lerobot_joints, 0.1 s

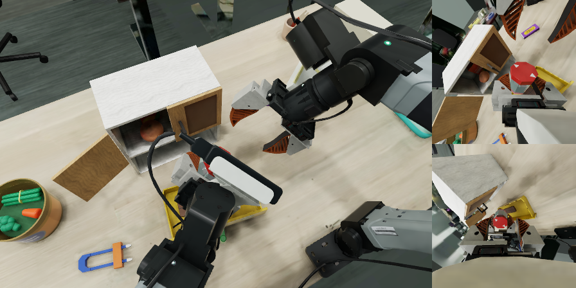R joints 7 72 68 -64 -28 61, 262 -127 199, 28 50 -82, -66 -52 -54, 82. L joints -56 74 32 9 -20 23, 264 -27 125, 73 -45 -52, -69 -53 -50, 63. Camera 66 58 659, 41 -21 -89, -46 -89 0
{"right_j1.pos": 7.1, "right_j2.pos": 71.7, "right_j3.pos": 68.1, "right_j4.pos": -63.8, "right_j5.pos": -27.6, "right_j6.pos": 61.0, "right_grip.pos": 76, "left_j1.pos": -55.9, "left_j2.pos": 73.9, "left_j3.pos": 31.8, "left_j4.pos": 8.6, "left_j5.pos": -20.1, "left_j6.pos": 22.6, "left_grip.pos": 58}

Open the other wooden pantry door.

{"right_j1.pos": 15.7, "right_j2.pos": 72.0, "right_j3.pos": 70.9, "right_j4.pos": -60.2, "right_j5.pos": -14.0, "right_j6.pos": 54.5, "right_grip.pos": 61, "left_j1.pos": -41.0, "left_j2.pos": 55.6, "left_j3.pos": 27.1, "left_j4.pos": -7.7, "left_j5.pos": 4.0, "left_j6.pos": 25.3, "left_grip.pos": 44}
